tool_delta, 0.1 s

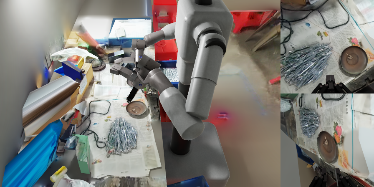R -17 921 1119, -2 58 -82, -1 82 58, 19. L -54 832 895, -34 92 20, 41 -5 91, 0. Camera 1003, 0 66 75, 100 0 0

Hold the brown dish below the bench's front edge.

R497512538502497502498 L419503512506468502501
